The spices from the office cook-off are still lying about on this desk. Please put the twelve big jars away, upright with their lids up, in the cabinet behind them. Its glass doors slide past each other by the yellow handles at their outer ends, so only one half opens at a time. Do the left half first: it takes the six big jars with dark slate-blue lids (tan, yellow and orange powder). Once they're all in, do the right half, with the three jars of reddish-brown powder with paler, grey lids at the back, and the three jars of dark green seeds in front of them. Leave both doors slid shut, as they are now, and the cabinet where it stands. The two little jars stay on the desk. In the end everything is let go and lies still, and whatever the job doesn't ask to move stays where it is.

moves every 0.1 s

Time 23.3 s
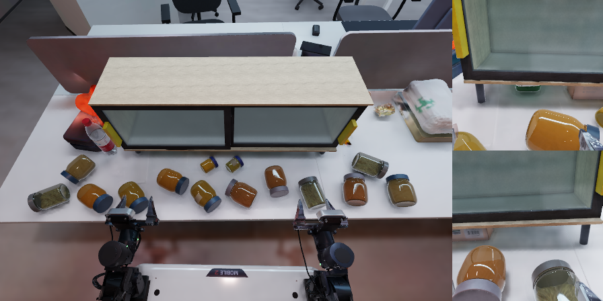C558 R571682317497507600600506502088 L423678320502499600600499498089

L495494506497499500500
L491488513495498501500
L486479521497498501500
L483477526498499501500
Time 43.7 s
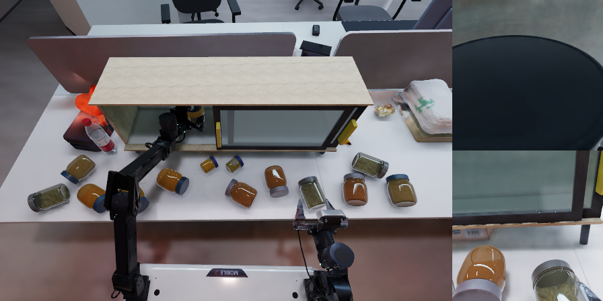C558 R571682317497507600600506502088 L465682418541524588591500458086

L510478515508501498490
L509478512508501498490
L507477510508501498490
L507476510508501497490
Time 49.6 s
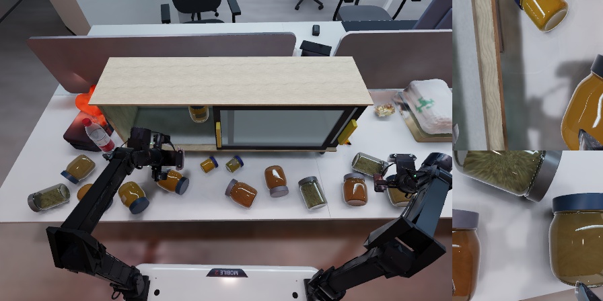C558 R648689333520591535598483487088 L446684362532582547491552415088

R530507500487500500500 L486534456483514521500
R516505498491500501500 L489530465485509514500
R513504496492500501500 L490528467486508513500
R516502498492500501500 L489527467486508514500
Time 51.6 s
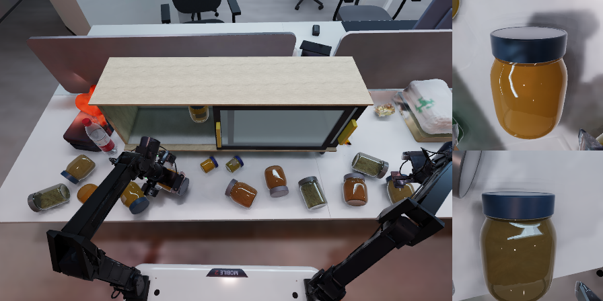C558 R669694335523597511597478491088 L440693345510596527457529415088

R498499498 L498505494497500501500
R499499499 L499503497
L499501498
hold
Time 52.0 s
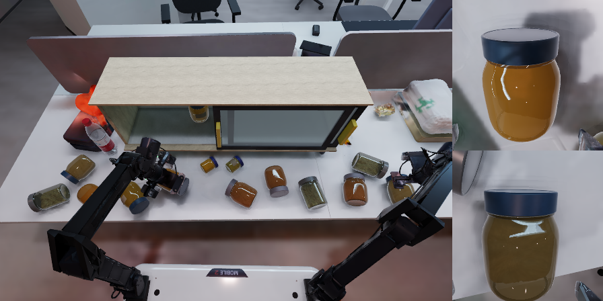C558 R669694334523597511597478491088 L440694344510596525456527414088

hold
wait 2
R504512501499502500500 L503513504500499500500
R509526503499503501500 L506525508500498500500
R511536504498503502500 L506532511
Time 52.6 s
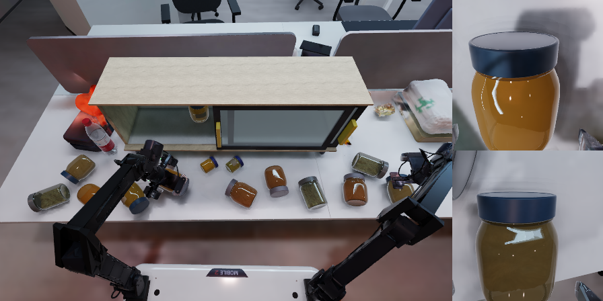C558 R670699335523597509597478490088 L441701345509597524457525413088

R509540504498502503500 L505531513
R508534504 L504528513
R507530504499501501500 L504526512
R506525503 L504520509
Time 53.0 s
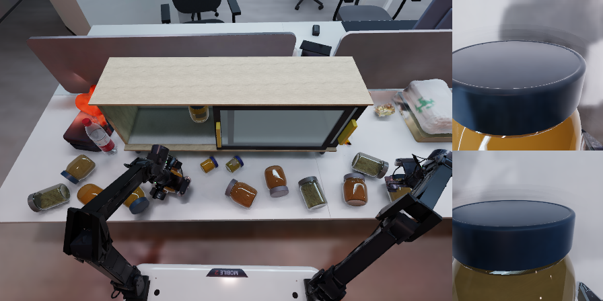C558 R673710336520598507597480489088 L442711348509597524457526413088

R504521502 L503516507
R503513501500500501477 L502509505501499500476
R502509501500500501477 L502504504501499500476
R501506500500500501479 L501501503501499500479
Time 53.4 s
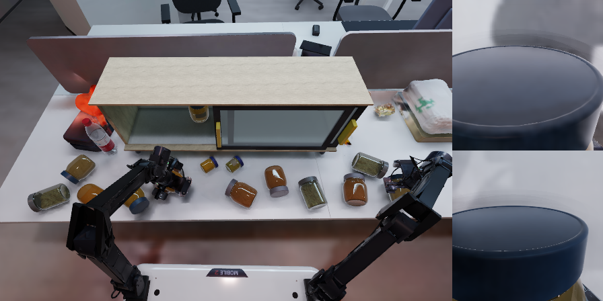C558 R674714337520598507598481489086 L442715349509597524458526413086

R501504500500501501479 L501499503501499500479
R500496500500501500479 L501492503501500500479
R499489499 L501484502
R496476496502501499490 L502470506503496498490
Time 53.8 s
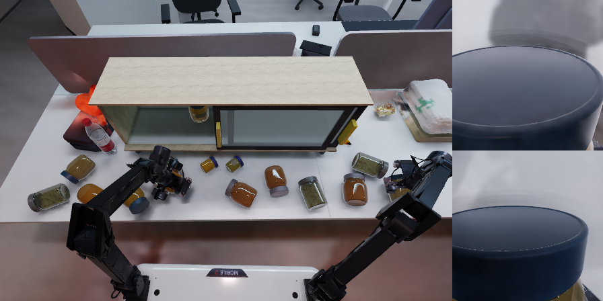C558 R673713336519598506598482489086 L442714348508597522457524413086

R495465494505502499490 L504459512508492496490
R489458494508504499490 L506458518513487493490
R483459496509505499490 L506465519514484491490
R475466501510505501490 L505472520515483491490
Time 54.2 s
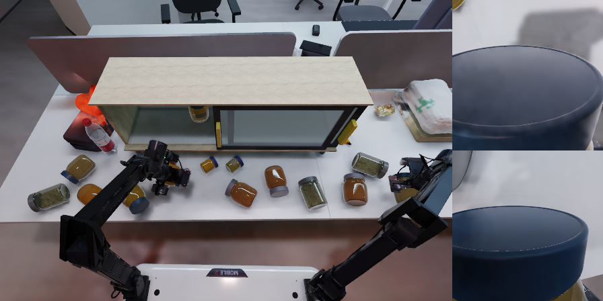C558 R668700332518598511597484484086 L443702352511594534474535410086

R472470505510504501490 L505474521516482490490
R471472509510504501490 L506475521517482490490
R471472511511505501490 L505475522518483489490
R470474511511505501490 L505475522519483489490
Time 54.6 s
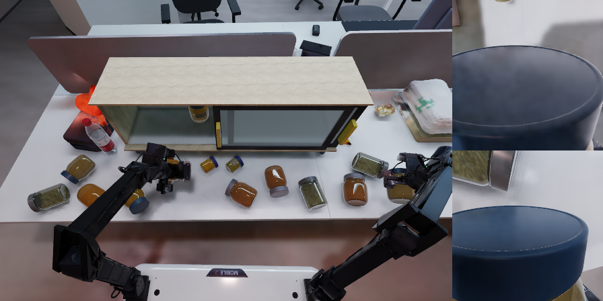C558 R656691333516597520597488477086 L444698356511587549497549413086

R469475511510505501490 L504474522520483489490
R468477512510505501490 L504473521521484488490
R468478512511505501490 L503472521521484488490
R467480512511504502490 L502471521522484487490
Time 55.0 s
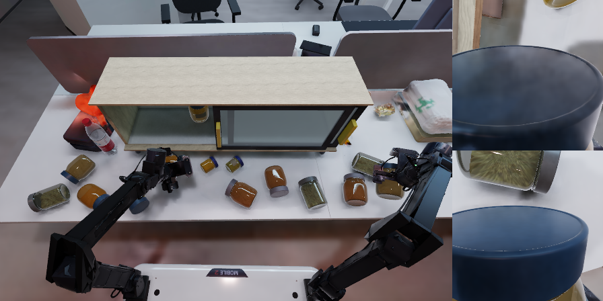C558 R643685335515595527595493471086 L445695359510576564519562424086

R467481513510504502490 L501471521522484487490
R466484514510505502490 L500470520523484487490
R465485514510505502490 L500468520523484486490
R465487514509504502490 L500466519523485485490
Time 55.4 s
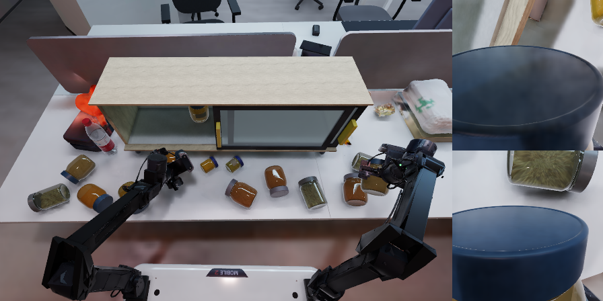C558 R629681337514593533594498466087 L444692362505562578540570441086

R465488514509504502490 L498465518524485485490
R465491514509504502490 L497464517524485485490
R466492514508504501490 L496462516524485485490
R467492514507504501490 L495461516524486484490
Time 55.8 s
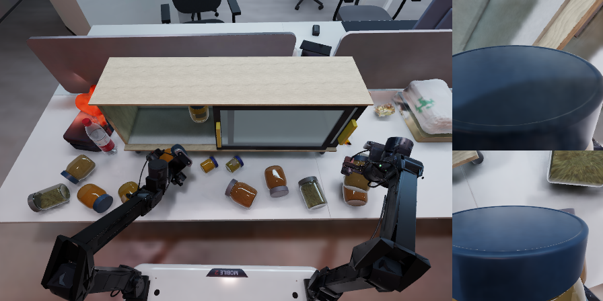C558 R616680340512592537593503463087 L443689364500549587556572460086

R466493514507504502490 L494461515524486483490
R466494513507504502490 L492461515523486483490
R466494513506504502490 L492461514522486482490
R466493513505503502490 L490460514522486481490
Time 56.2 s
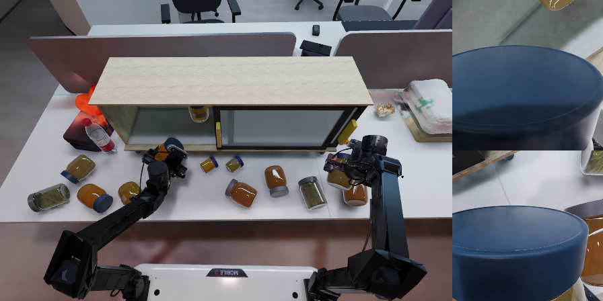C558 R601680342510591540592507461087 L440683368492533594572567483086

R466494513505503502490 L489460514522487481490
R465494512505503502490 L486461517521487480490
R465494512504502502490 L484461519521488479490
R465494512504502503490 L481461525521488479490
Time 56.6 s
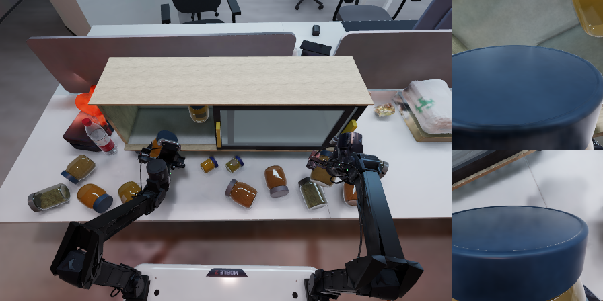C558 R585680345507591540591510460087 L435678373482520596586550506086

R465494511503502503490 L480460530522488478490
R464494510502502503490 L480465534520490479490
R463494510502501503490 L480469535519492481490
R463495509502501503490 L481473536517494484490
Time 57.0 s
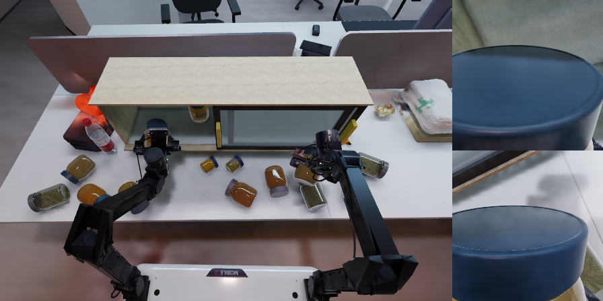C558 R572679346504592539591513460087 L429675384473513595592532521086

R463495509502501503490 L484474536516496486490
R464494509501501502490 L485474536516496486490
R463494509501500502490 L486475536515497488490
R463494508501500503490 L486476536515498489490
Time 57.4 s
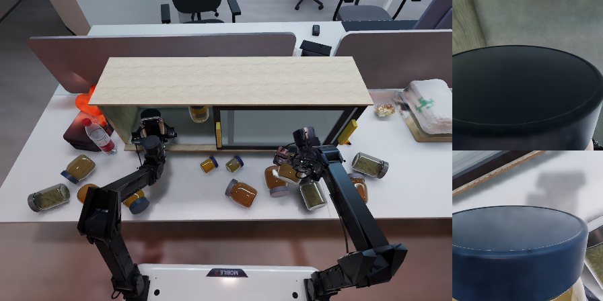C558 R556679348500593537591515462087 L421676399469510594594515529086

R463495506501500503490 L486478536514498490490
R463495506501500503490 L486481536513498492490
R462495505501499502490 L487483535511499493490
R462494505501499502490 L488483535511499494490
